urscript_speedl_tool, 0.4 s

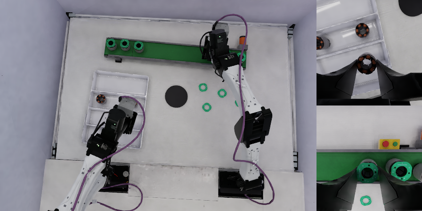R 242 983 402, 6 77 64, 100 0 -9, 43. L -134 949 93, 24 77 60, 93 0 -37, 43. Camera 1064, 0 99 15, 100 0 0

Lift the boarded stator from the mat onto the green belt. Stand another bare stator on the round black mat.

speedl(in_tool([-0.017, 0.001, 0.019, -0.01, -0.05, 0.00]), a=5) # right
rq_move(255) # right
speedl(in_tool([0.000, 0.000, 0.000, 0.00, 0.00, 0.00]), a=5) # left
rq_move(255) # left
